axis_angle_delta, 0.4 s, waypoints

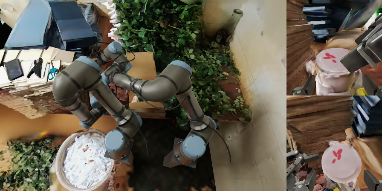R 538 463 204, 9 68 -73, 100 -9 4, 87. L 510 481 159, 92 34 -19, 35 -94 0, 88. Camera -169 49 1098, 48 3 -88, 7 -100 0

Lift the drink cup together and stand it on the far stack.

right position: 0.6 2.0 -2.0; gripper: 8.7
left position: 1.9 0.8 -0.3; rotation: -0.42 -0.72 -0.55 0.1; gripper: 8.7
